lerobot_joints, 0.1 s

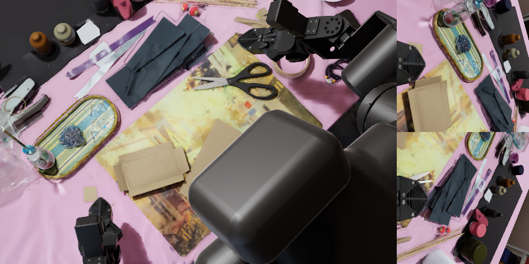R joints 34 -27 -18 -154 -3 65 39, 338 -253 208, 60 36 -72, 57 -82 6, 0. L joints 52 34 6 -143 13 37 -10, 268 209 113, 64 -34 -69, -51 -86 -5, 0. Camera 90 79 1204, 15 -12 -98, -63 -78 0
{"right_j1.pos": 33.6, "right_j2.pos": -26.9, "right_j3.pos": -17.9, "right_j4.pos": -154.1, "right_j5.pos": -3.0, "right_j6.pos": 65.4, "right_j7.pos": 39.4, "right_grip.pos": 0, "left_j1.pos": 52.1, "left_j2.pos": 33.6, "left_j3.pos": 5.7, "left_j4.pos": -143.1, "left_j5.pos": 12.8, "left_j6.pos": 36.7, "left_j7.pos": -9.6, "left_grip.pos": 0}

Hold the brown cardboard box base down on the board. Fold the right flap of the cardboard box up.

{"right_j1.pos": 32.8, "right_j2.pos": -31.9, "right_j3.pos": -12.1, "right_j4.pos": -153.5, "right_j5.pos": -1.8, "right_j6.pos": 65.6, "right_j7.pos": 38.9, "right_grip.pos": 0, "left_j1.pos": 49.1, "left_j2.pos": 39.0, "left_j3.pos": 5.7, "left_j4.pos": -142.3, "left_j5.pos": 12.6, "left_j6.pos": 38.8, "left_j7.pos": -14.0, "left_grip.pos": 0}
